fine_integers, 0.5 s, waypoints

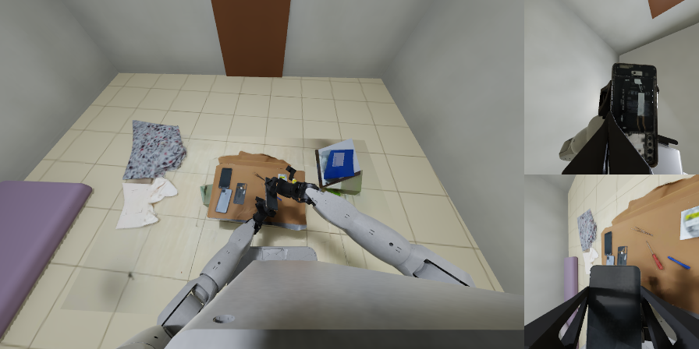R 448 13 290, 44 61 -66, -5 -72 -69, 74. L 397 1 249, 56 -56 61, 8 77 63, 0. Base. Camera 160 61 957, 47 0 -88, 0 -100 0
44795,1272,29005,-23378,2689,-5167,7413,39682,113,24875,6901,6026,1303,0,0,0,0

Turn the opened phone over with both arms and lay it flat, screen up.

44692,789,28226,-23571,2709,-5118,3388,39591,-155,24469,7106,6063,1237,0,0,0,1
